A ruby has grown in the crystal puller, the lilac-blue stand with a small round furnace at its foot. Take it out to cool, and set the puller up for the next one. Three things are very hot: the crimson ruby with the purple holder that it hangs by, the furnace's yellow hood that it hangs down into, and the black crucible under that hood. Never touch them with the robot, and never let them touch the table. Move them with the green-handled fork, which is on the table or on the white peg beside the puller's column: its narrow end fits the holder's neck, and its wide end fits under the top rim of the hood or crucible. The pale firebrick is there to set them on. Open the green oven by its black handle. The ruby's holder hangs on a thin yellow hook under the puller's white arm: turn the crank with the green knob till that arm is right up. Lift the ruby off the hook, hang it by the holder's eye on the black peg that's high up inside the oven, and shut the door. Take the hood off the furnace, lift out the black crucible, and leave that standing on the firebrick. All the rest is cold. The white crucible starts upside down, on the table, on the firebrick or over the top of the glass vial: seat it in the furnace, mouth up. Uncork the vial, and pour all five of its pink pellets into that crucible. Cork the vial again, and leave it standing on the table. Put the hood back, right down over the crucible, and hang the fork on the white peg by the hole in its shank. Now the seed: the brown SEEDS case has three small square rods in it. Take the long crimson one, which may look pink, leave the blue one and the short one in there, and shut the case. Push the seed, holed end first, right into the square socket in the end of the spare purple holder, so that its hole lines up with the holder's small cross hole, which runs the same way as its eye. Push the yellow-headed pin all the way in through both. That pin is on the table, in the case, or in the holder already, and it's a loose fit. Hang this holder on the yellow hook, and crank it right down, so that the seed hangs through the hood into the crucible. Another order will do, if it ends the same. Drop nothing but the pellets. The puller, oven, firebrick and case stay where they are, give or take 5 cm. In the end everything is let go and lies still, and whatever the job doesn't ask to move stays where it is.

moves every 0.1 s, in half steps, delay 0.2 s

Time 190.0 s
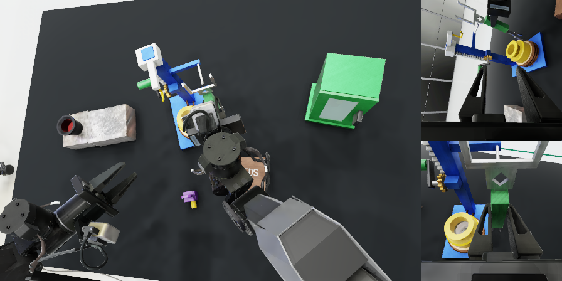C573 R466637299477531592597501524017 L427627262570524567510590457036

R496498499
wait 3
R500500506
R502500513501500498490
R502504511
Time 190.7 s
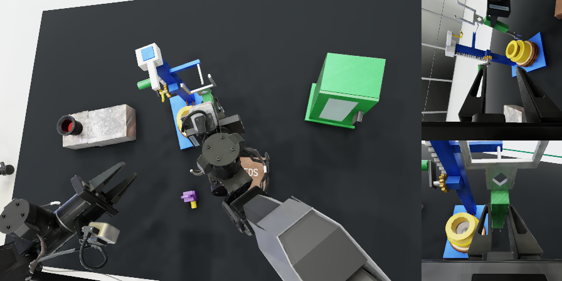C573 R466637299477531592597501524018 L427627262570524567510590457036

R502506511
R500506513
R501506515
R499506515
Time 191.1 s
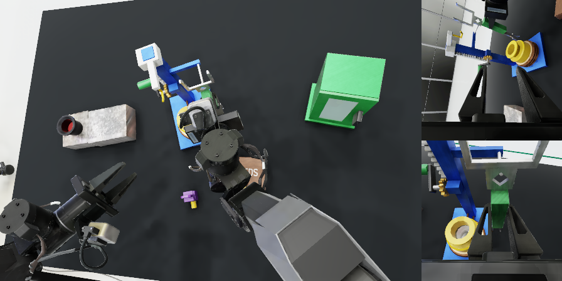C573 R465637301477531592597500524018 L427627262570524567510590457036

R501508515
R500508511
R500508513
R499508515
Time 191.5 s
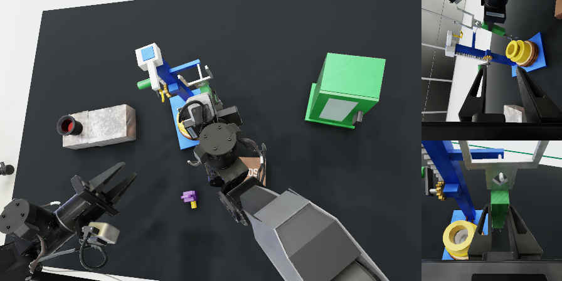C573 R465637303477531592597500524018 L427627262570524567510590457036

R500506511
R500504511
R500504513499500502490
R502504511
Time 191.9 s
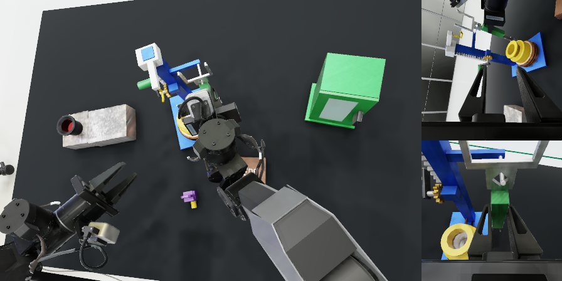C573 R464638305477531592597500524018 L427627262570524567510590457036

R503506510
R502508511
R502514507
R501518503
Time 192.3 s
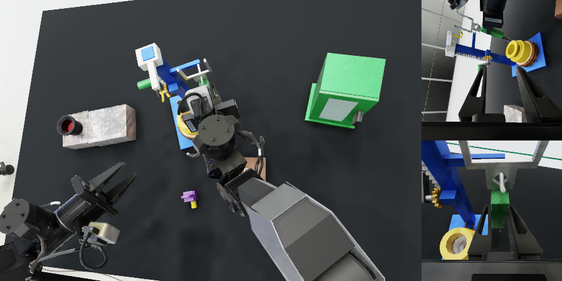C573 R464638307477530593597500524018 L427627262570524567510590457036

R502516501
R504510499
R504506499
R504504501
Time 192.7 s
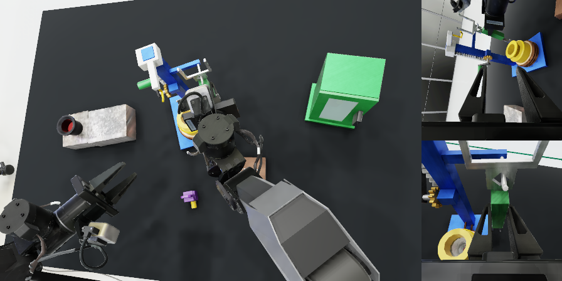C573 R463639308477530593597500524018 L427627262570524567510590457036

R504504501
R504506501
R504504499
R502502501
hold
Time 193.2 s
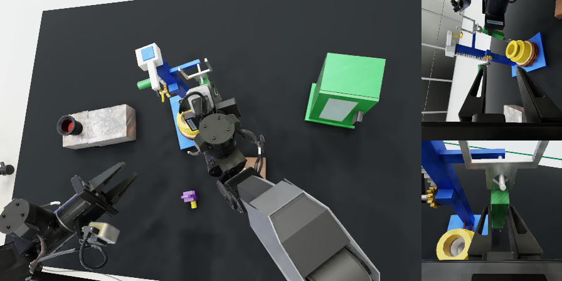C573 R464639308477530593597500524018 L427627262570524567510590457036

hold
hold
R500500500498500499523 L504506499484498490489
R500502500498500499523 L507512498471496479489
R499496496500500500517 L510518497460494470494
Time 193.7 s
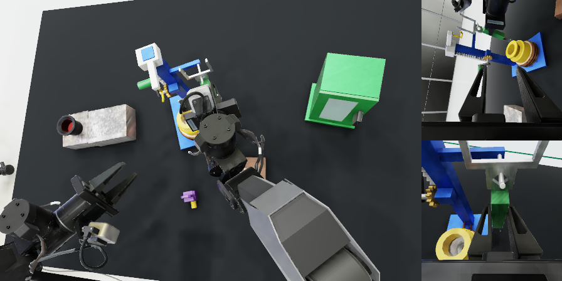C573 R464640308477531592597500524020 L427627262570524567512589455034

R501490492 L512522496451492465500
R503486480 L515528495446492466500
R507484469 L515528495446490466500
R504480461 L513526494446490468500
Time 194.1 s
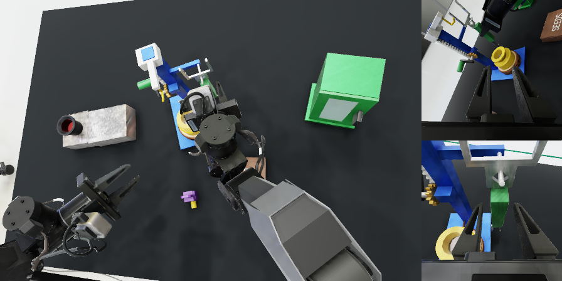C573 R464640307477531592597500524038 L429630261573527563534565432026

R504480461 L513528494446490468500
R503484469 L510526495446488468500
R501490479 L511528493445488469500
R500494489 L511526493443488471500
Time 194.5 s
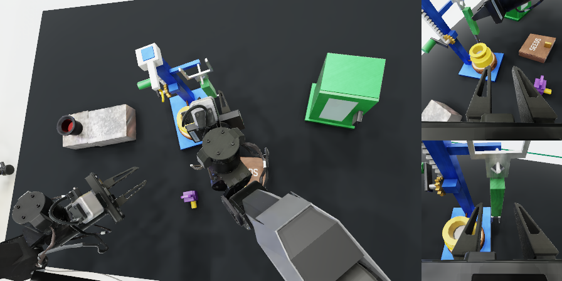C573 R466637301477531592597501524038 L431634259576531557553522418026

R498496493 L511526493443486471500
R498496495 L511524493444484473500
R497496497 L512526491444486473500
R497496497 L512524491444486473500
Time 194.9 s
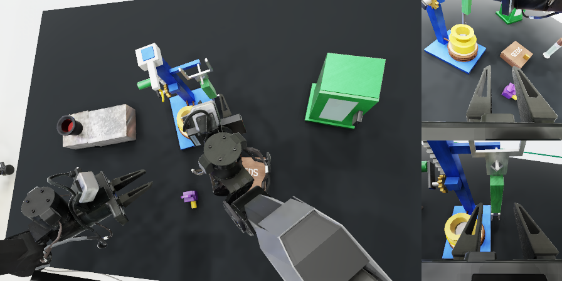C573 R467637299477531592597501524038 L433638258578536551561474425026

R497496497 L509526493443484475500
R496498499 L507526492442484477500
L508526490442484477500
L507524492442482477500
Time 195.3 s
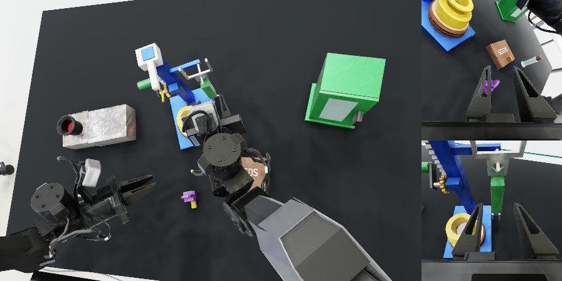C573 R466636299477531592597501524038 L435642256581539545558434452026

L507524492440482478500
L507524492440480478500
L507524492441480481500
L508524490443480481500
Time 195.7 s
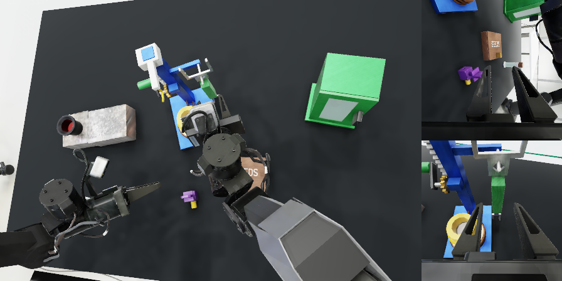C573 R466636298477531592597501524038 L436645254582542538548412495026

L506522489440480483500
L506522489440480483500
L505522491442478483500
L506524489442478485500
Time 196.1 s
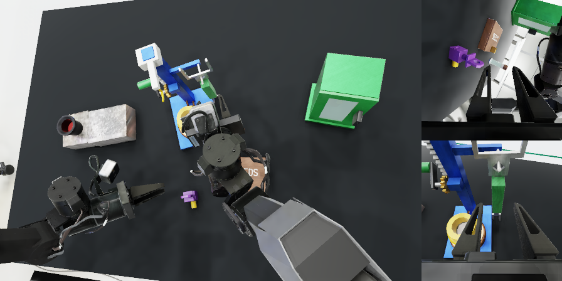C573 R466636298477531592597501524038 L437649252583545532531414540026

L506524489439480486500
L506522489439480486500
L503520491441478487500
L503520491442478490500
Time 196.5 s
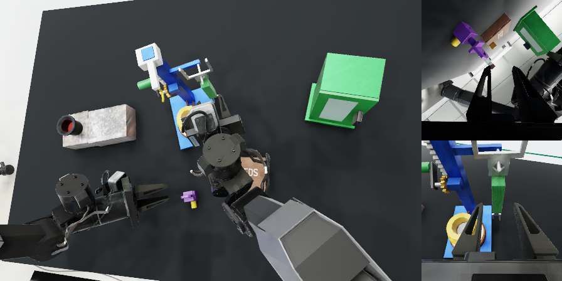C573 R466636298477531592597501524038 L438652249585547525511438578026

L503520491444478490500
L503518492451482493500
L503518492459484496500
L502512494470488495500
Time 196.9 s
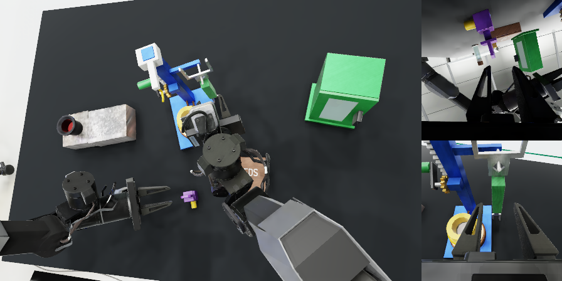C573 R466636298477531592597501524038 L439655248585549519493475597026

L502510494476492496500
L501510496484494498500
L501508498489496500500
L501506498494500500500
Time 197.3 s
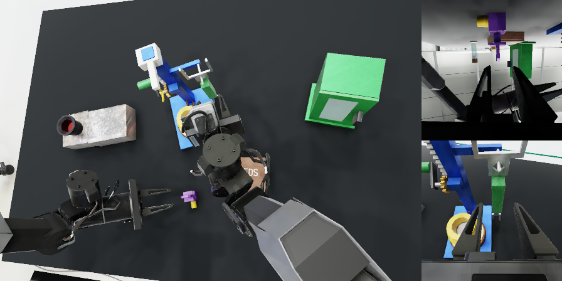C573 R466636298477531592597501524038 L439656247586549516484496599026

L501504498
L500504500
L500504500
L502504501
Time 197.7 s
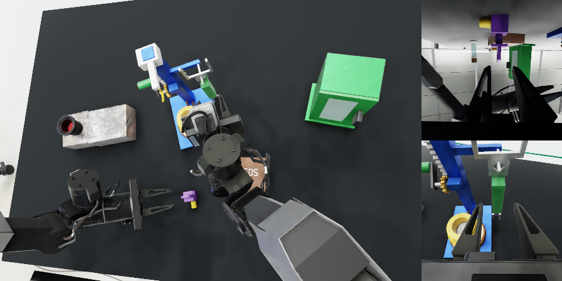C573 R466636298477531592597501524038 L439657246586549515483499599026

hold
hold
hold
hold
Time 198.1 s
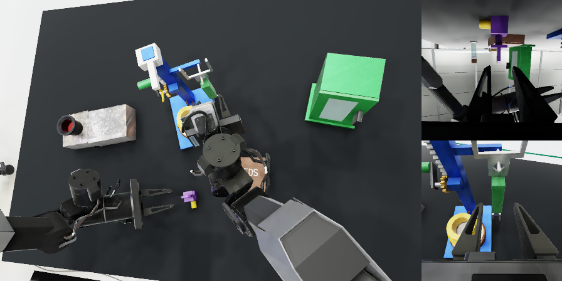C573 R466636298477531592597501524038 L439657246585550515483500599026

hold
L510504502
L520510503502498501500
L526514503
L525514501
L523512502
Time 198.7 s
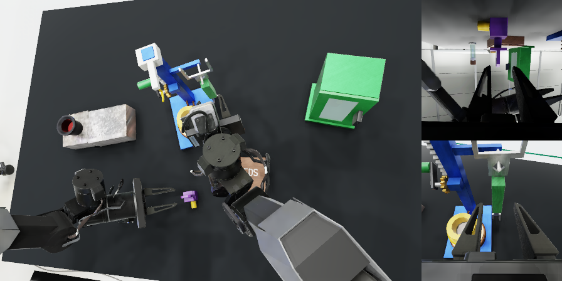C573 R466636298477531592597501524038 L441658247585550516482499598026

L516506502
L515504501
L515506501
L515506501
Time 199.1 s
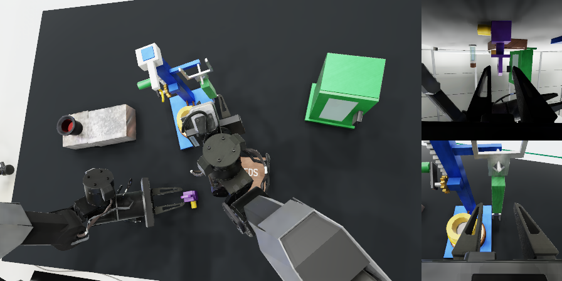C573 R466636298477531592597501524038 L445660247585550515483500598026

L513506500501500498500
L510504502
L510504502
L506502500
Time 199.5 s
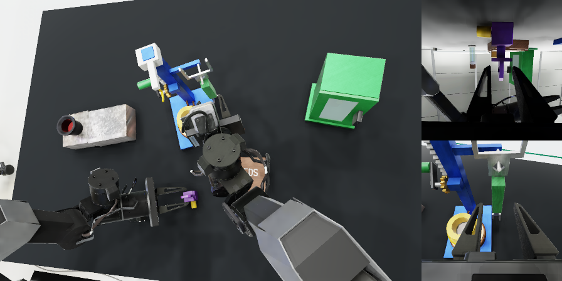C573 R466636298477531592597501524038 L447662248585550515483499598026

L504498499
hold
hold
hold
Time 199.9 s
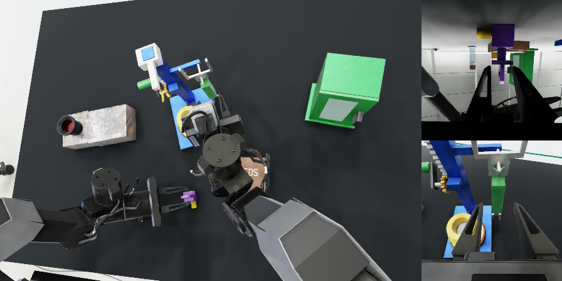C573 R466636298477531592597501524038 L448662248585550515483500599026

L502498501501500498474
L502498501501500498474
L500500500500500500488
hold
hold
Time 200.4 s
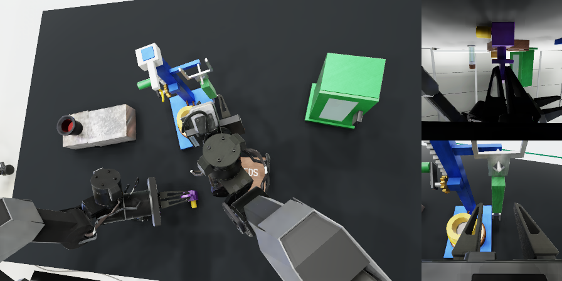C573 R466636298477531592597501524038 L448662248586549516482499598005

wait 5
R483502477488494509489 L499484502
R464504453477488517489 L499468502
R444494431467480526493 L487448508503496499496
R436492419461478533500 L474432518503492497496
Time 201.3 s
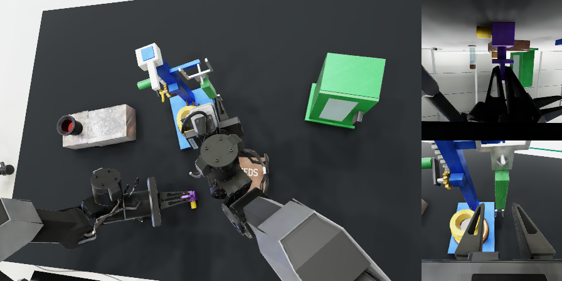C573 R464638296474535590597506525032 L448661247585550515483500599005

R433492414461476533500 L452424527504486495496
R431494413461474533500 L436420534506482496496
R434498412459476532500 L428422535506480496496
R435500415459478530500 L428424535506480496496
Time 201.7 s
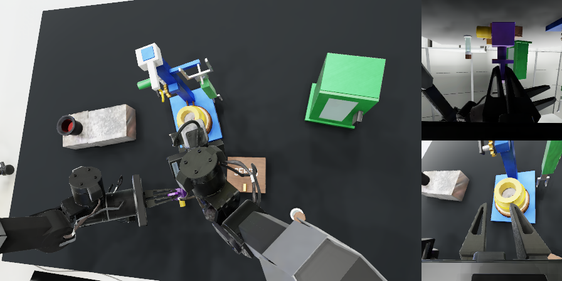C573 R451639279451551571587536534028 L442651250584550520477500597005

R439502422463478527500 L435434534506482496496
R445506429466480524500 L442440530506486496496
R456508439472484520500 L455454524505488498496
R462512446476484515500 L463464521504488499496
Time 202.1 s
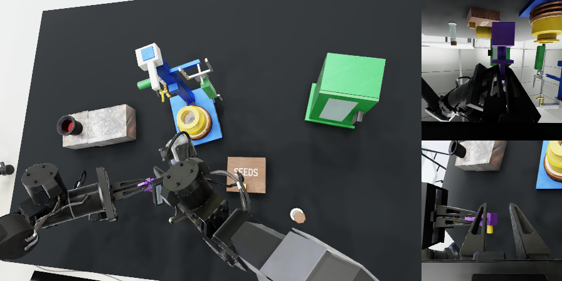C573 R438639262430554547570563532028 L429639255583548529467500594005

R473510458481488510500 L476474513503494499496
R479508469485492507500 L484480509503496499496
R486506480490496505500 L491488507
R490504488495496502500 L494492504
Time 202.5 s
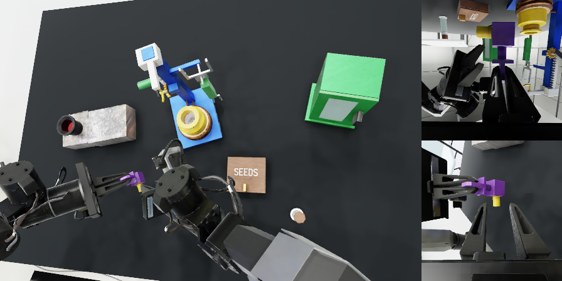C573 R431639254421552532560575527028 L423634258581547534462499592005

R495502492 L497496503
R498502495 L497496501
L497496501
L497496501
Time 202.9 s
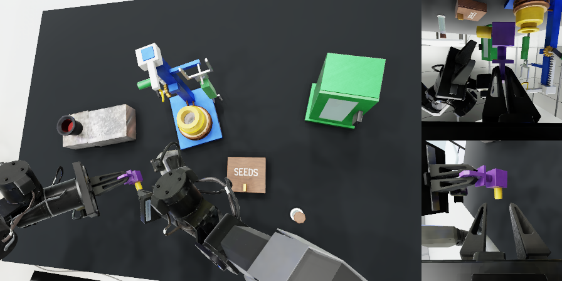C573 R430640252419551529558577526028 L423633259581547535461498592005

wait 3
R492504504
R485506507501500503500
R478512509
R478512509
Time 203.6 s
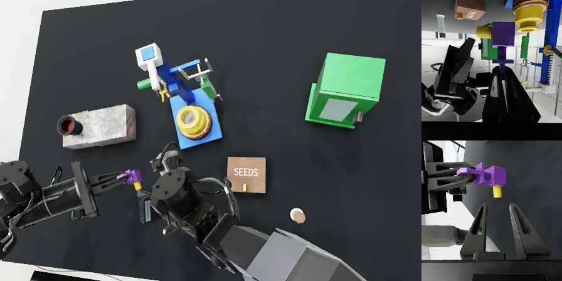C573 R429641251419552528558577526028 L422633259581547535461498592005

R480512508
R490506505
R492504505
R489502507
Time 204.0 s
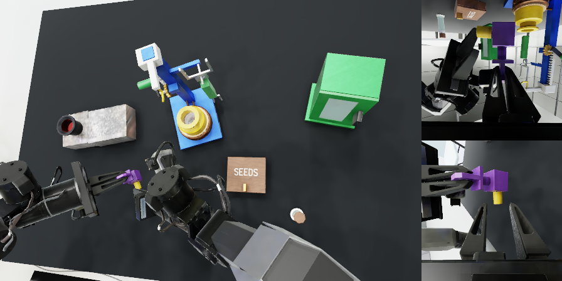C573 R425643252419551528558578526028 L422633259581547535461498592005

R487506506
R488506504
R492504505
R492502505
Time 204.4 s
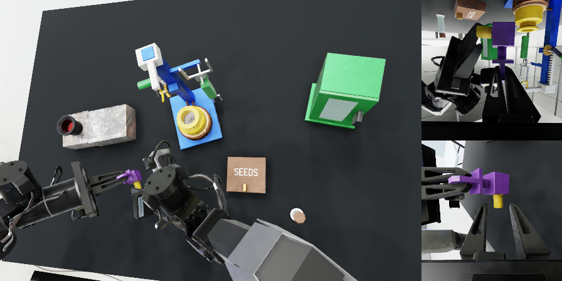C573 R424644253419551527557578526028 L422633259581547535461498592005

R496500505
R497500503
R499498504
R499496504
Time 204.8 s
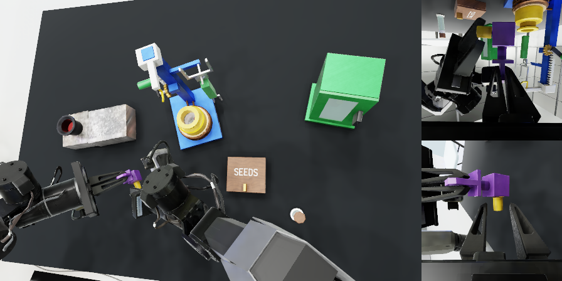C573 R422645253419551527557578526028 L422633259581547535461498592005

R499496504
R499496504
hold
hold
R502500501500502500472
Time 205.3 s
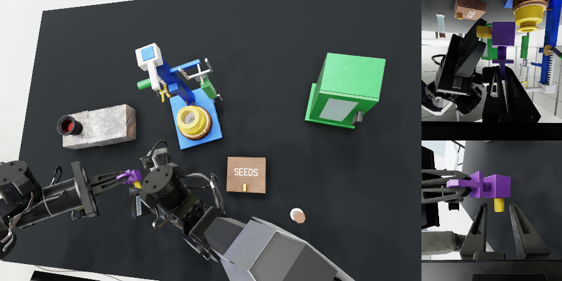C573 R422645253418551528557578526028 L422633259581547535461498592005

R500500500499502502472
R500500500500500500486
R500500500500500500489
R500500500500500500489
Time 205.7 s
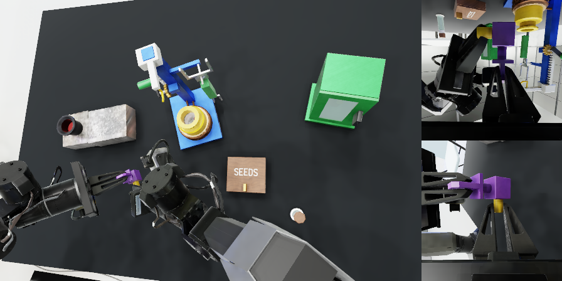C573 R422644254418550528557578525011 L422633259581547535461498592005

R501502498500500500489
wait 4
R504500495
R508500490
R509502482
R509500480
R511500476
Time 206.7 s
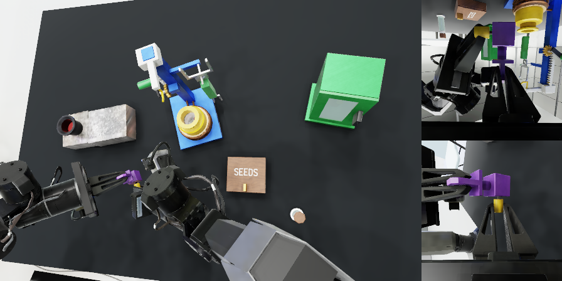C573 R423645252418550528557578526011 L422633259581547535461499592005

R513500477
R518504475502498494490
R522506474505498491490
R538520488512494479490
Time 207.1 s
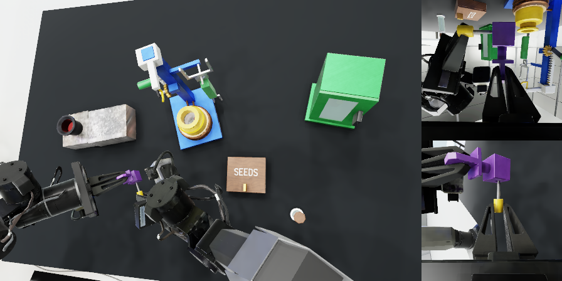C573 R425645248419551528558578526011 L422633259581547535461498592005

R552534502519492466490
R563548521525490456490
R569558533530486447490
R568560535528488446490
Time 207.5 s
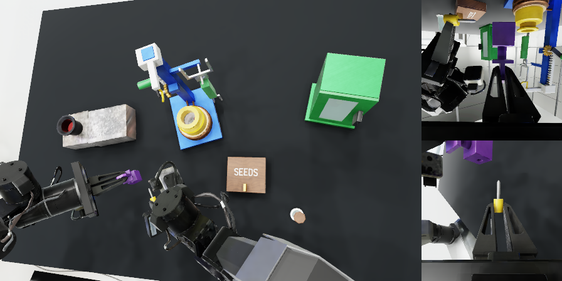C573 R432651246427562530569562538011 L422633259581547535461498592005

R565556532527490450490
R555554524521490454490
R550550520516490461490
R539540516513492471490
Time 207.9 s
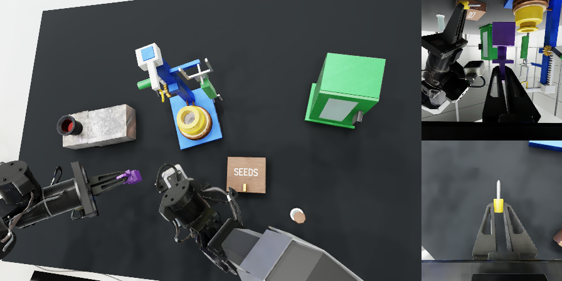C573 R445661252450577540580524554011 L422633259581547535461498592005

R531530513510496478490
R518518509507498486490
R513512505503500491490
R509508503
